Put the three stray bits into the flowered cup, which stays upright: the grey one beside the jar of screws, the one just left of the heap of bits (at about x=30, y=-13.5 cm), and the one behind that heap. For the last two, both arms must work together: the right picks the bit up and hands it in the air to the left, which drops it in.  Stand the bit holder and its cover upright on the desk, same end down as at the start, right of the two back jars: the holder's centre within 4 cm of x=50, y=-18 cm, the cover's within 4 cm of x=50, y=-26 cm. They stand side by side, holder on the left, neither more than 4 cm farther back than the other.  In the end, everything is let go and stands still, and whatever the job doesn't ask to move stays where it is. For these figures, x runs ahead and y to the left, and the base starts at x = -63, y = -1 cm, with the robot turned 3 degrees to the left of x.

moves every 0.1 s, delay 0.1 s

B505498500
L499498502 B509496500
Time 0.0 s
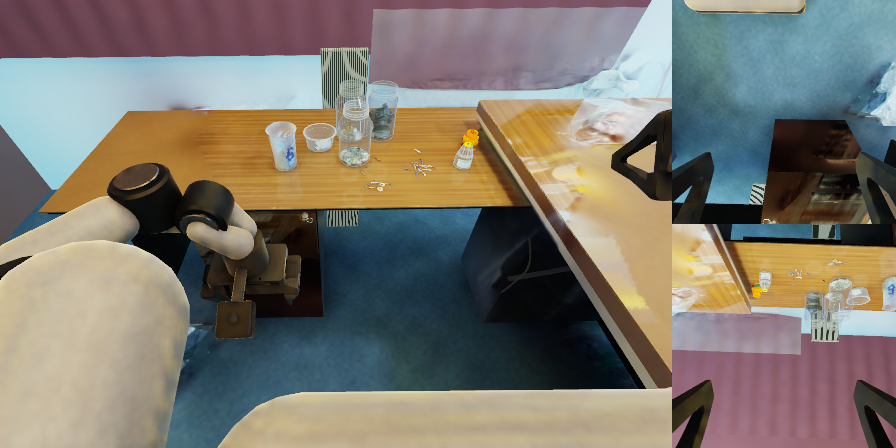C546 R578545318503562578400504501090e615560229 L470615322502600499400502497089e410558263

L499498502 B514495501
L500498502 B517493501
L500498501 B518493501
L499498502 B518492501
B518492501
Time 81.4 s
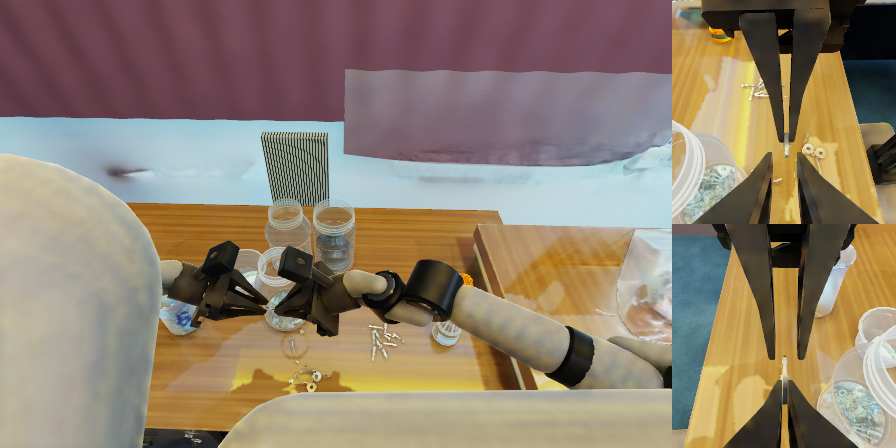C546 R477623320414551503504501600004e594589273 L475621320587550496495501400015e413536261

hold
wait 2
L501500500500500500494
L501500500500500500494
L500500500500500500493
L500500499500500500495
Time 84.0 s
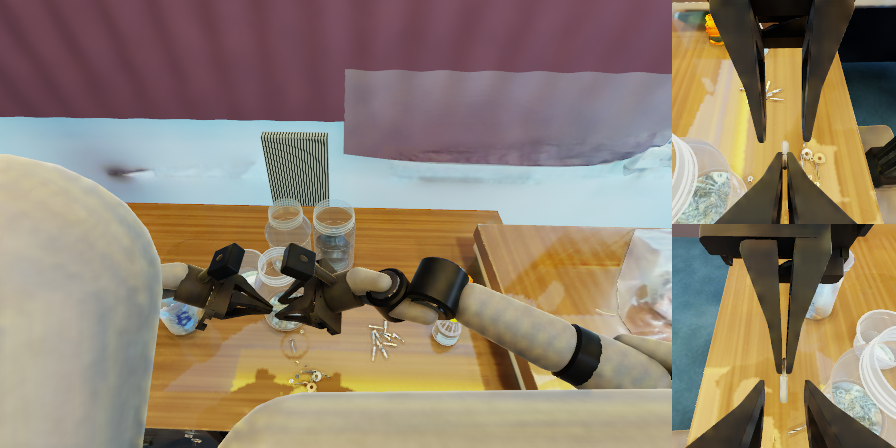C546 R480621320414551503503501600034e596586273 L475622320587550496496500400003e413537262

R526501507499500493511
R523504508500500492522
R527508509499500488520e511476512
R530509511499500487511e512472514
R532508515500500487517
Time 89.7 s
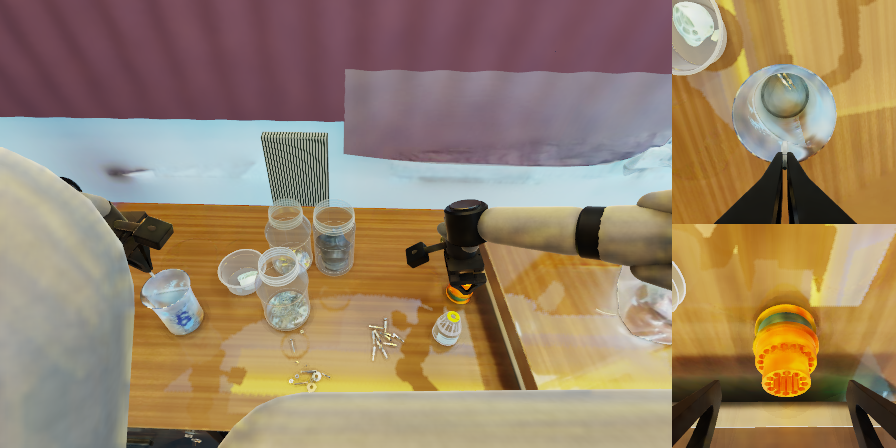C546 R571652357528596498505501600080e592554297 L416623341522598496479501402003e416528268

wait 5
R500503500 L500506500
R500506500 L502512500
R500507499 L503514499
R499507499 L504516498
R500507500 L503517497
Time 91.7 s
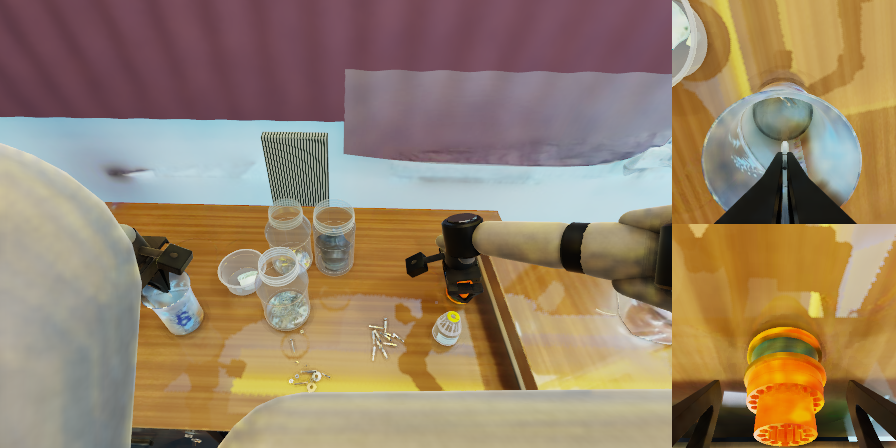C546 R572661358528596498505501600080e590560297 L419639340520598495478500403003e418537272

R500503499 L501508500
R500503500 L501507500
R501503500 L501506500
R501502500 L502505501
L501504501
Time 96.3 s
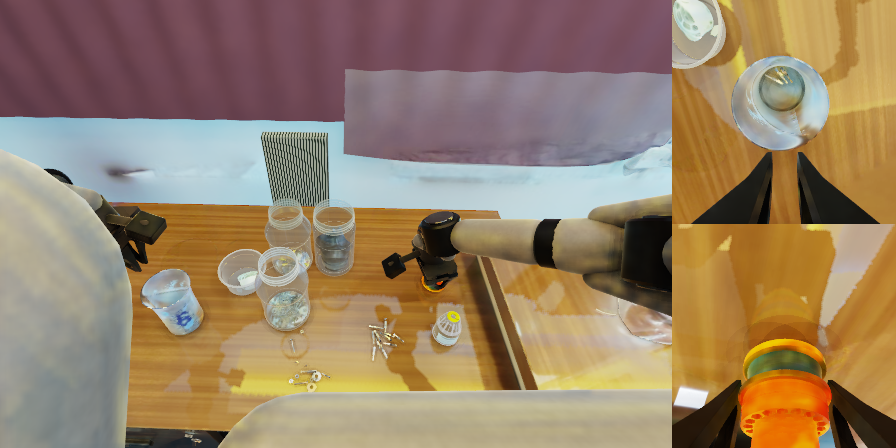C546 R556662365526596507475500597053e583561300 L414620340521598495479500402015e416527267

R484497510499480499500
R487497511500481499500
R484497512501481499500
R482497512501480499500
R483497511500480499500
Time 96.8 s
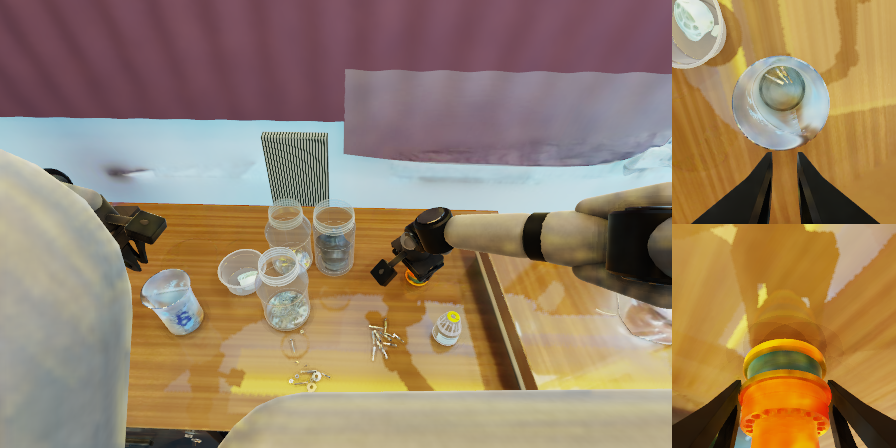C546 R548662369523596515443501582053e579559302 L414620340521598495479500402015e416527267

R485497511500480500500
R487498511501480500500
R488498511501481499500
R487497511501481499500
R485496512501480500500
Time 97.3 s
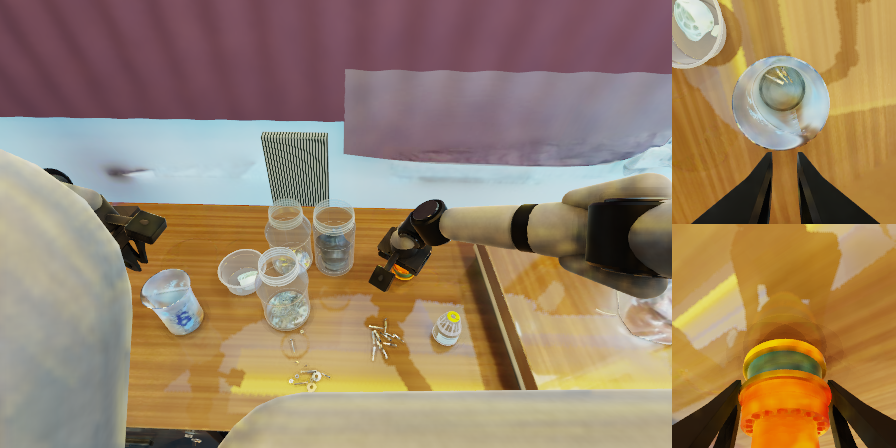C546 R541662374516596522417501556053e574558304 L414620340521598495479500402015e416527267

R486496512501482500500
R490497511501485500500
R492498507500490500500
R495500505500494500500
R496502504501495500500
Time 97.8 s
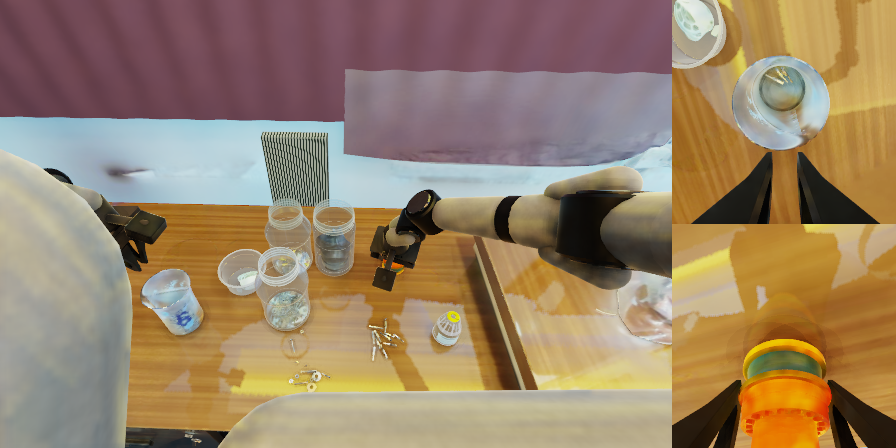C546 R536662377510596525406501535053e568558306 L414620340521598495479500402015e416527267

R496504503500496500500
R497503502500497500500
R498504500
R499506500
R500504500
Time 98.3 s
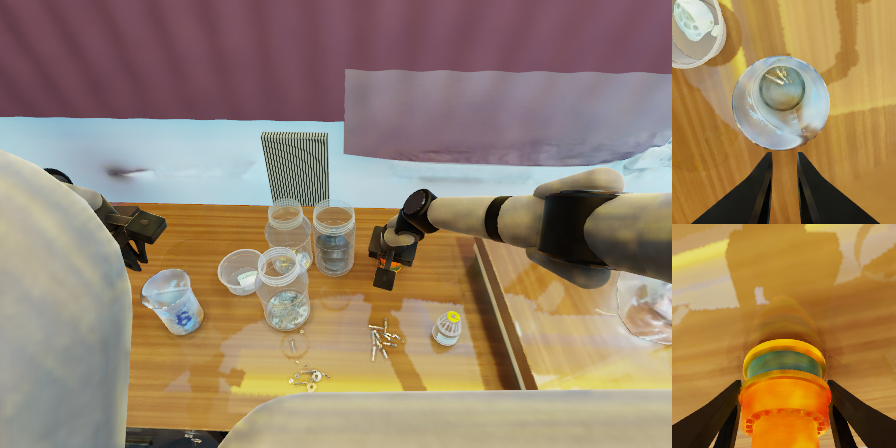C546 R535664379509596527405500530053e565559307 L414620340521598495479500402015e416527267

hold
hold
hold
hold
R500500499499500500520
R500500499500500500520
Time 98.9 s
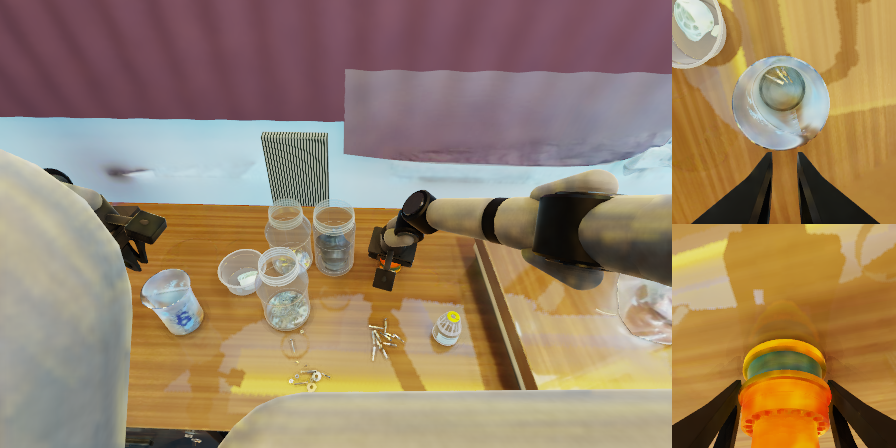C546 R535664379509596526405501530060e564559307 L414620340521598495479500402015e416527267

R500500500500501500513
hold
hold
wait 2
R500493499
R500487497
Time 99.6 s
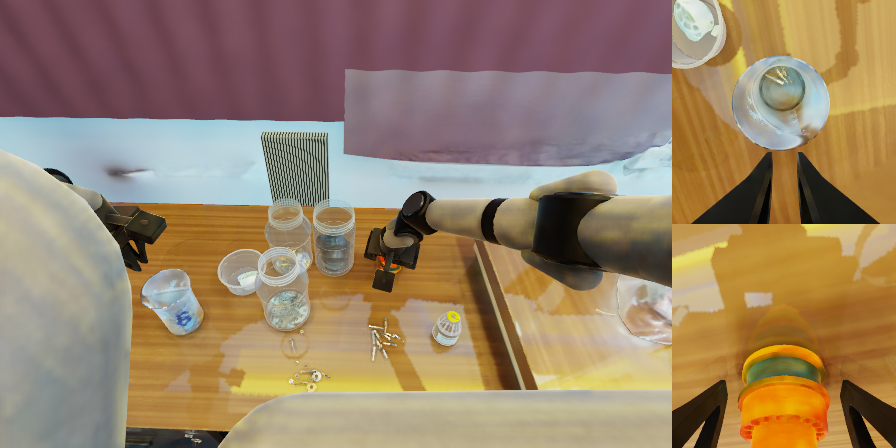C546 R534665378507597525405499531072e566558306 L414620340521598495479500402015e416527267

R500475494
R505464496
R510460491501502498500
R514462485500505499500
R521473478498508500508
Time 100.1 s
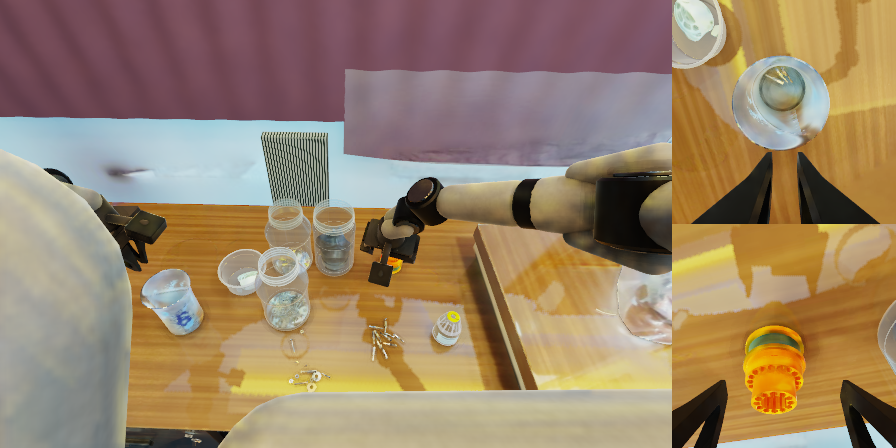C546 R532649371507597524405498532072e577550304 L414620340521598495479500402015e416527267

R527482476497511500508
R528487475497511500500
R526489473497512501500
R525490472497513502500
R524492474497512501500
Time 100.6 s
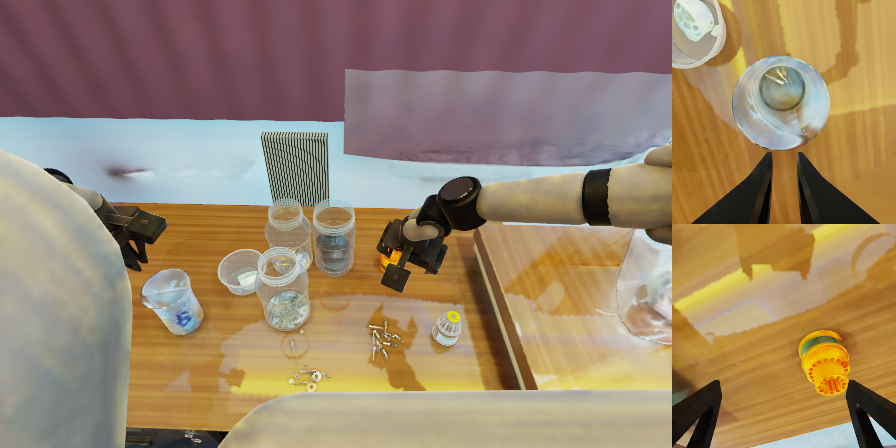C546 R542643358506598518414496551080e592541298 L414620340521598495479500402015e416527267

R524494473496513501500
R523494471495515502500
R518496477496511501500
R520497477496512501500
R520496473496515502500
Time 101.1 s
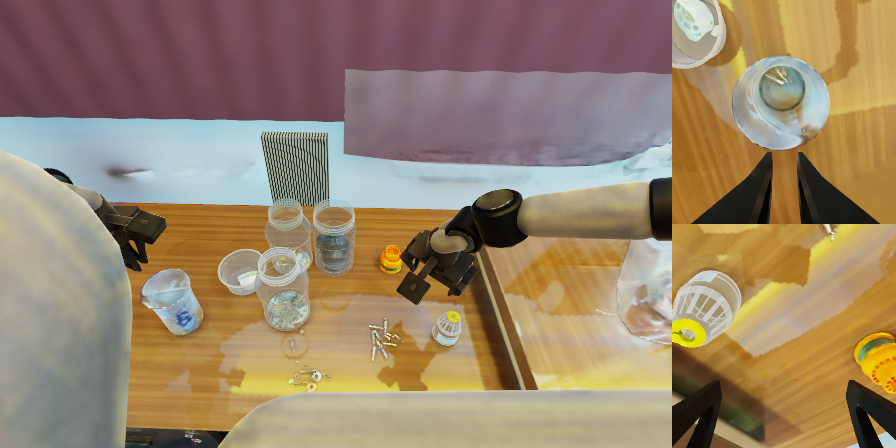C546 R551641346505599509428497569080e601536291 L414620340521598495479500402015e416527267

R515497477497511502500
R516500482497512502500
R513500483497514503500
R510500485497510503500
R508506490498508502500
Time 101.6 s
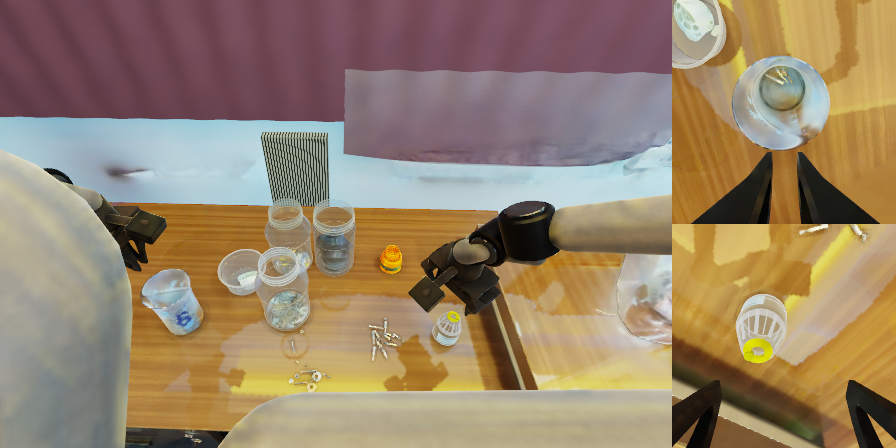C546 R558640336503600502444500583080e606534285 L414620340521598495479500402015e416527267

R505509493499507502500
R502509494499506502500
R503507495499505501500
R502503499
R501503500
